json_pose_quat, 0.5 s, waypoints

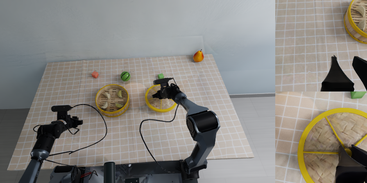R 422 -210 83, 46 9 -88, 19 -98 1, 17. L 248 292 167, 56 -2 -83, -2 -100 0, 34. Camera -89 -42 933, 54 -2 -84, -6 -100 -2
{"right": {"position": [0.422, -0.210, 0.083], "rotation": [0.021, -0.965, -0.094, -0.243], "gripper": 0.017}, "left": {"position": [0.248, 0.292, 0.167], "rotation": [0.005, 0.956, -0.011, 0.292], "gripper": 0.034}}

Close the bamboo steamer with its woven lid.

{"right": {"position": [0.426, -0.106, 0.155], "rotation": [0.052, -0.944, -0.197, -0.258], "gripper": 0.000}, "left": {"gripper": 0.035}}
